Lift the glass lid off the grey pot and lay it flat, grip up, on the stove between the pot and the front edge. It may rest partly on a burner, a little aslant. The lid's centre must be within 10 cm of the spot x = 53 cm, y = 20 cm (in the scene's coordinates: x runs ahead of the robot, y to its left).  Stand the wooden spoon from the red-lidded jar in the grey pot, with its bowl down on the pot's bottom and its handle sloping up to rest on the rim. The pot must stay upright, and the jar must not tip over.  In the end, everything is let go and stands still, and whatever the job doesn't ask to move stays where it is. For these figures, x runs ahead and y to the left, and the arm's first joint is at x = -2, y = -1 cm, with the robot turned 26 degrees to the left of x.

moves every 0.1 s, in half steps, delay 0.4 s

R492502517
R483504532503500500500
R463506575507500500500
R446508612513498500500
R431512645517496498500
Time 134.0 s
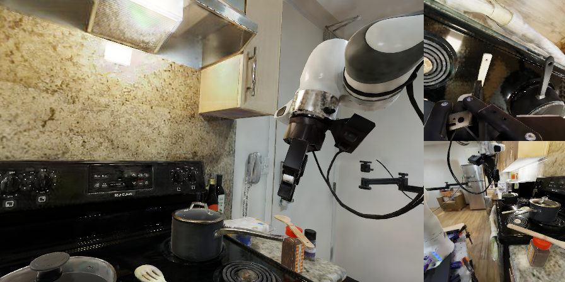C498 R537524353470594485463474411088e665445316

R419516664518496496500
R412520674518496496500
R408520676518496496500
R407520677519494494500
R407518677519494494500
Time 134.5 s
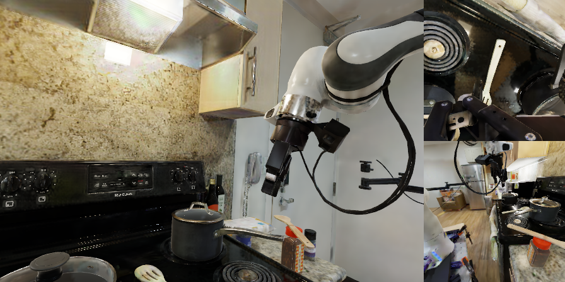C498 R531525367468594490462478410088e657442320

R407518677521494496500
R408518679521496496500
R411516671520496497500
R415514663518496496500
R429510631515494496500
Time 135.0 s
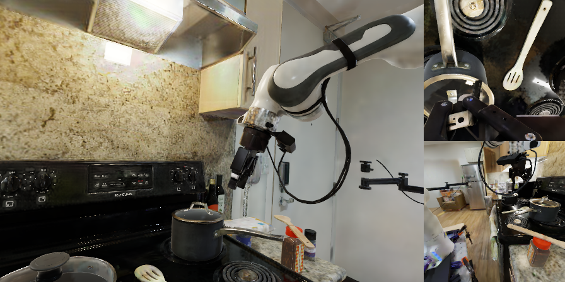C498 R516528396469595499463487408088e633440330

R440508603511494498500
R460504563506496499500
R476498535
R487494518
R494492508
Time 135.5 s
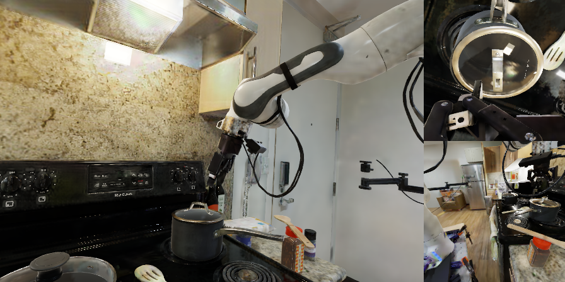C498 R503531423471595509463498407088e613445341

R499492504
R500496503
hold
hold
hold
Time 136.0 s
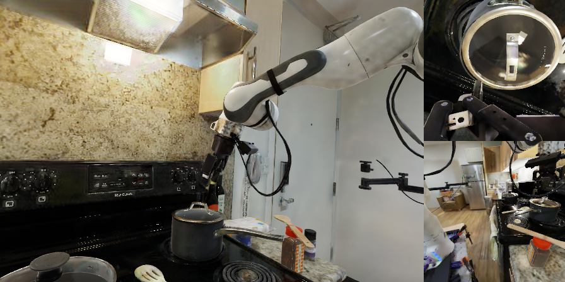C498 R499532429471595511464500407088e607448344

hold
hold
hold
hold
hold
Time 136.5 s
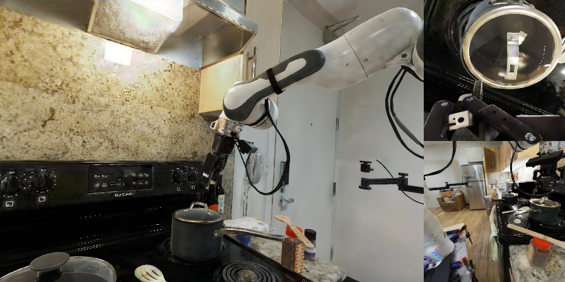C498 R499531430471595510465499406088e607448344

R494514501500500500461
R490528503500498500461
R478558506502498501463
R467580510503498500473
R463584512504500501483
R463578510503500502493
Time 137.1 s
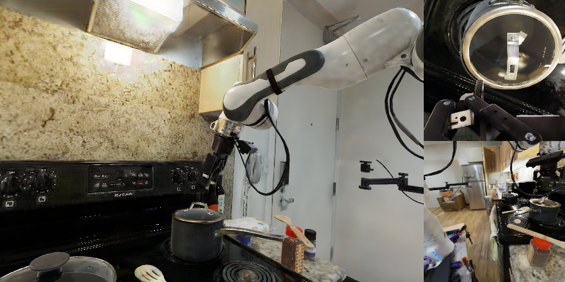C498 R499532430471595510465499406081e606448345

R468556509
R472538507
R477526508
R480522507
R484514505
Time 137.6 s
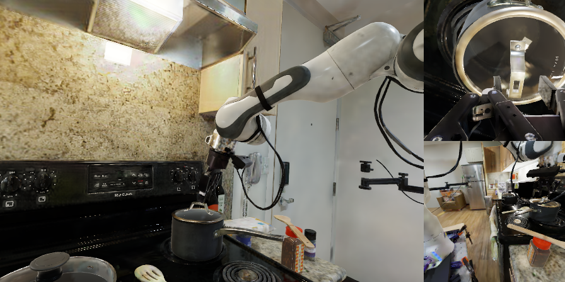C498 R496545430473596509465499406049e600452347

R486508505
R488502503503500502460
R490500503503500502460
R490500503502500504460
R492500501502500504465
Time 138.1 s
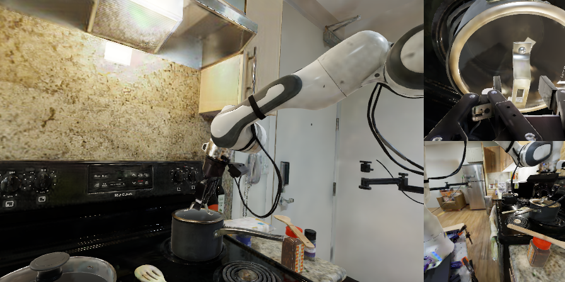C498 R494551431473596509465499406049e597454349

R494500501503500502474
R496502499502500501482
R496502499502500501482
R497502500502500501482
hold
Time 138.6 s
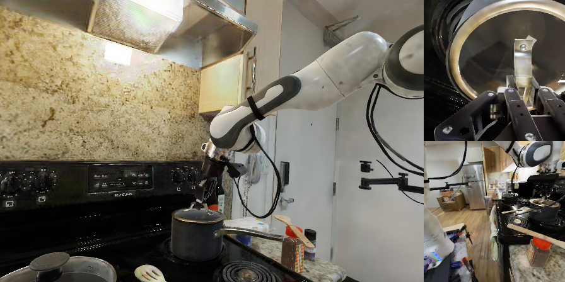C498 R493550432472595510465499406019e597455349

hold
hold
hold
hold
hold
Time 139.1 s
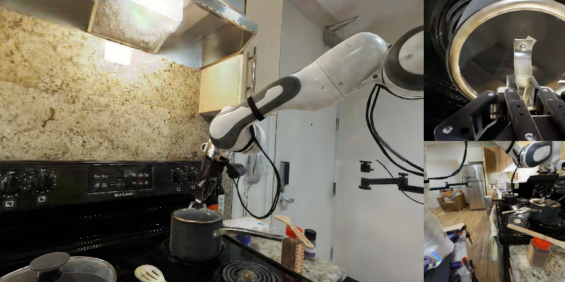C498 R492550432471595510465500406018e596455349

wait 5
R504502498
R504502498
R504502498
R504502498
R504502498
R504502498
R505490496
R505478494
R508452489
R511428486
R512414484
R509402484
R508416489
R506436492
R504454498
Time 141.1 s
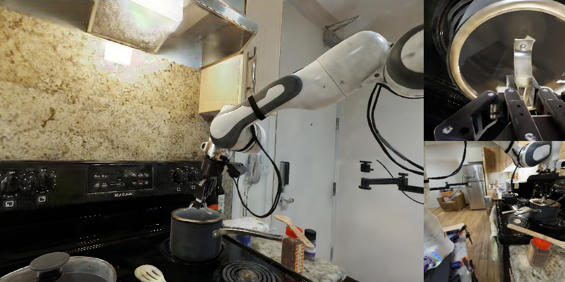C498 R493549431472595511467501406018e597454349

R503464500
R503466500
R502466501
R500466500
R499472502
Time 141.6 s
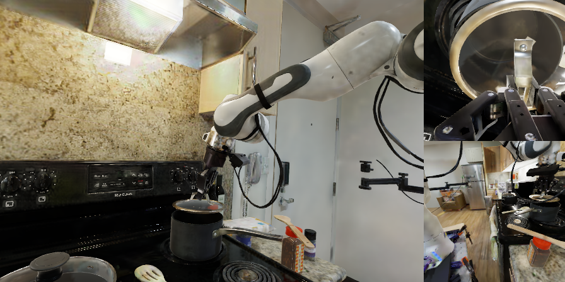C498 R493542430471595511467501405018e601452347

R498482503
R498494503
R498504503
R498506503
R498506503
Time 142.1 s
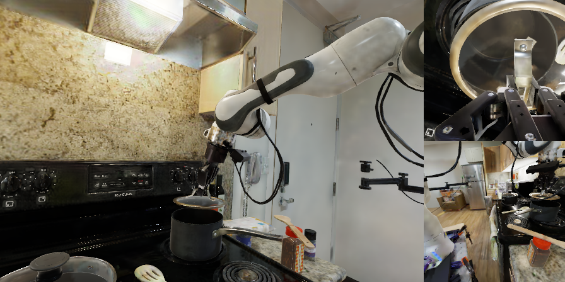C498 R494538429471595510466500406018e602451346

R498506503
R498506503
R498506503
R498504503
R498502503
R496500502
R496498502
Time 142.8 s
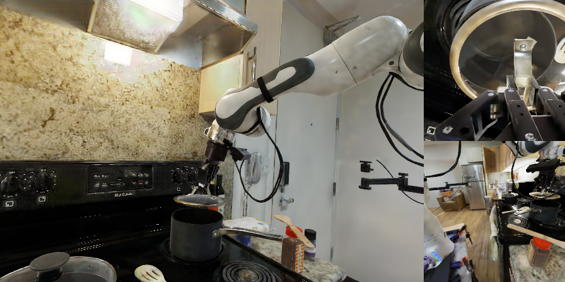C498 R494537429471595510465500406018e602451346

R496498502
R498498503
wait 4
R508500486502502501490
R516500469503504500490
R537500430504510498490
R559500392504516498490
R582496354504522498490
R602490331503524500490
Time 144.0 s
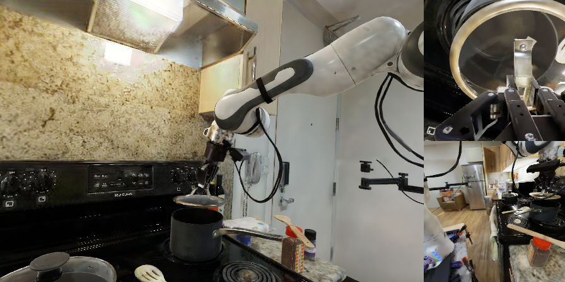C498 R494538429471595511465500406018e602450346

R614492318504526501490
R621496316504526501490
R613528333504522498490
R602560351504520498490
R577598398504514495490
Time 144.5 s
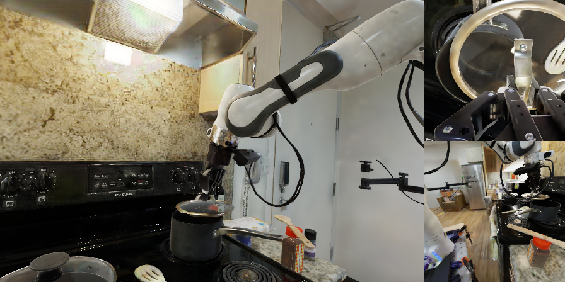C498 R501539410477596519453507412018e613445338

R555626436503508492490
R537638470503504490490
R522642491503502490490
R520618517502502491490
R522592537
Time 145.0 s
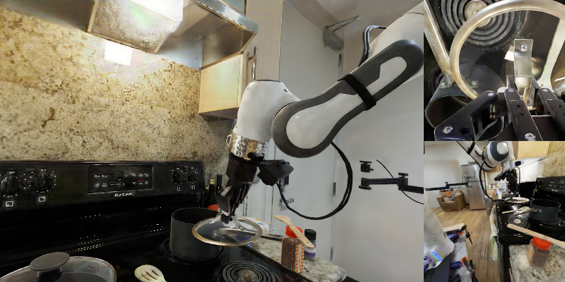C498 R515549386484596524444511418018e625441331

R524564545
R524542545
R520532530
R514530515
R511530506
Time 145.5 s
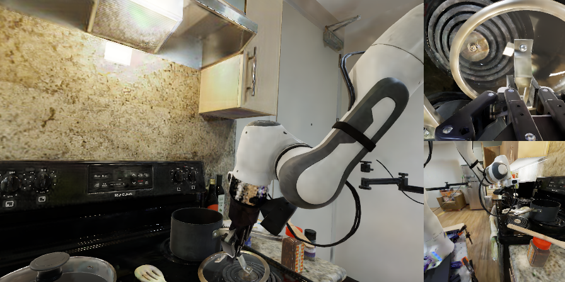C498 R519570388489596525444515419018e616443334

R510532500
R510522500
R510514500
R511506498500500500535
R514506498500500500535
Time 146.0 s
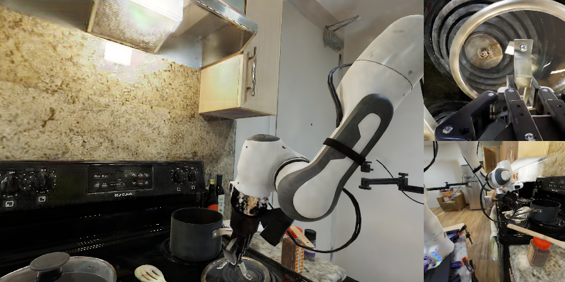C498 R520577393489596526443515419018e612444337

R514506498500500500535
R514506498500502500525
R515506496498502499516
R514506495498500499507
R510504493
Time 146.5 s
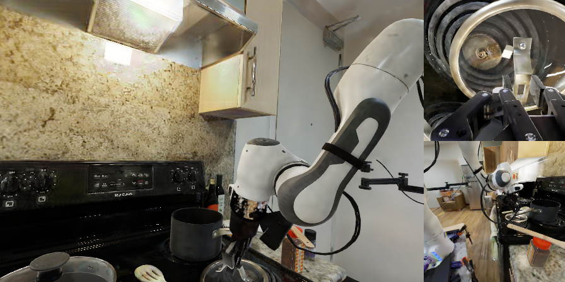C498 R520578393488596526444515419033e610445337

R505502494
R502498494
R501496496
R500496497
R500496497
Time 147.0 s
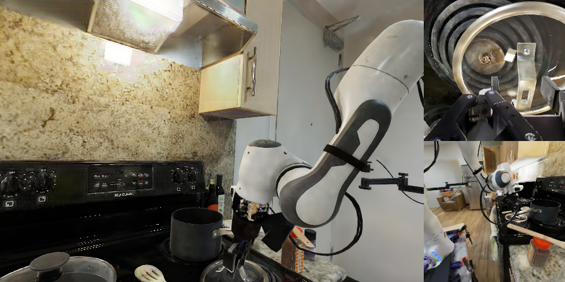C498 R521579393489596526443516419054e610445337

R501496498
hold
hold
hold
hold
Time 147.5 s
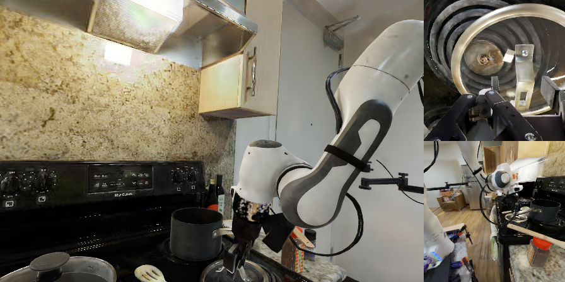C498 R521579393489596526444515419054e610445337

hold
R500484500
R500466500
R509428504502508501500
R520396507502516501500
R543370512502536507500
R562354517502554511500
R592364524504570515500
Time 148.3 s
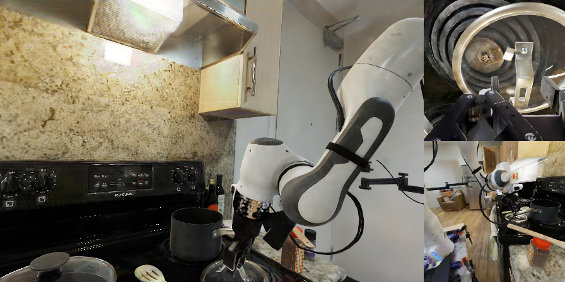C498 R521577393488596526444515419054e613444336

R614378528505580516500
R639422535507582518500
R656458539508582519500
R663492543508580519500
R663510543507578518500
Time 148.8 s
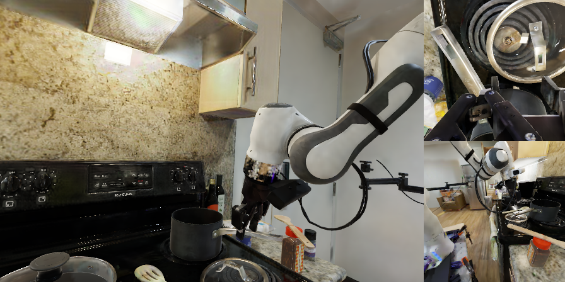C498 R530554397491595531424514436054e630440330

R645514537506570515500
R626512532506562515500
R590506523506546512500
R564504518506534512500
R533500510504522508500
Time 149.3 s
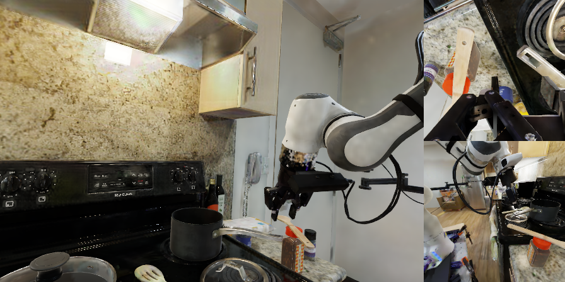C498 R558548407499593538402506480054e648440321

R511498506502512507500
R499498504504508505500
R494498505502506504500
R494498505502504504500
R494498505
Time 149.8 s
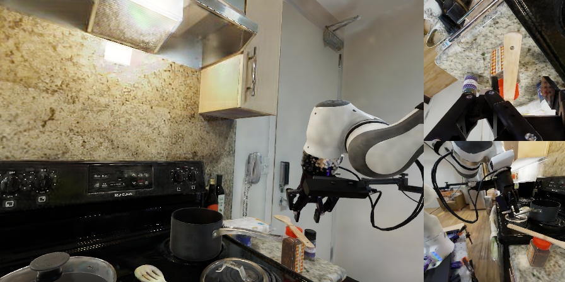C498 R574549410504592539400502505054e654442314

R494498505
R495498504
R495500504
R498500503
hold
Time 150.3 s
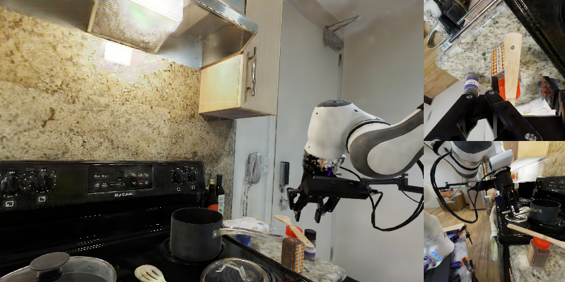C498 R574549411503592540400501507054e654442314

hold
hold
hold
hold
hold
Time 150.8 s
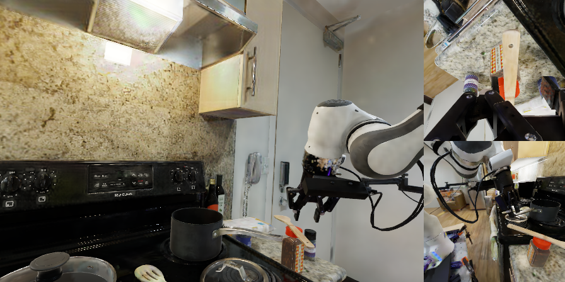C498 R574549411503591541400500507054e654442314

hold
hold
hold
hold
R501514508
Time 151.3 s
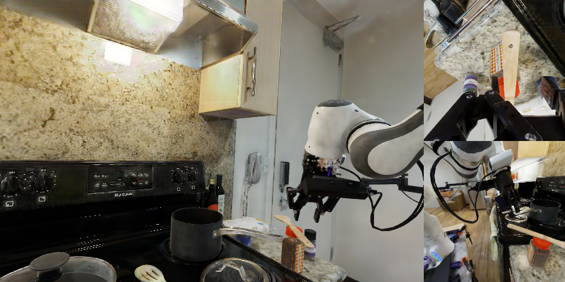C498 R574549411503591540400499507054e654442314

R501530516
R503558530500496500500
R506582539
R510586540500496500500
R510582533
R506564525
R504546518
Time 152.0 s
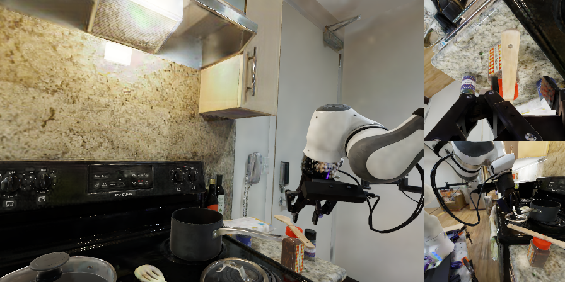C498 R574552413502591541400499505054e652441317

R502534517
R501526518
R502518514
R502510511
R501504508
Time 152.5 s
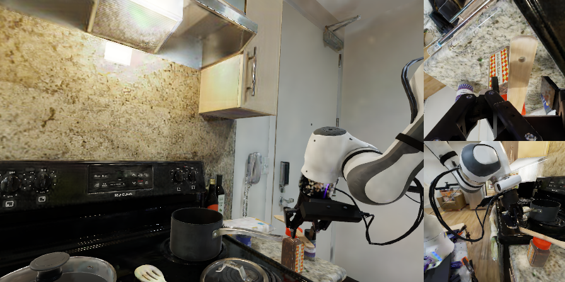C498 R575565418501592540400500503054e641439325

R501500506
R502498504502502501460
R503498502502502501460
R503500502500502500460
R502500501500502500460
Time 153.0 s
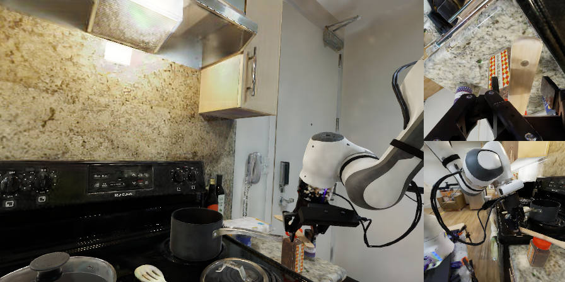C498 R575568420501592540400500503054e638439328

R498500499500500500470
R497500498500500500476
R498500499500500500476
R500500497500500500476
hold
